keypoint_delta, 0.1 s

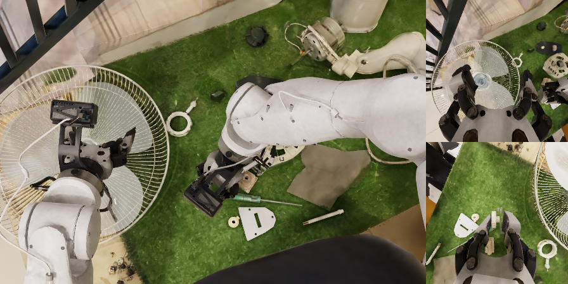R -16 997 152, -40 76 -51, -78 1 62, 22. L -200 854 257, 7 60 80, 100 -2 -8, 96. Camera 1074, 0 96 26, 100 0 0

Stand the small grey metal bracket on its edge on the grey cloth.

R530491506481500515516500488 L525509494502502493517501503
